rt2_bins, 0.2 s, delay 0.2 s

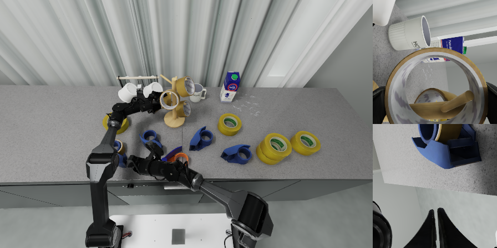R 241 197 137, 26 82 -51, -17 -48 -86, 0. L 600 93 150, 53 -83 -16, -7 -23 97, 90. Camera 0 1 783, 57 -5 -82, -2 -100 4

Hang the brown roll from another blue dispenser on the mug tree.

0 132 134 127 128 128 128 255 129 130 126 129 128 128 0
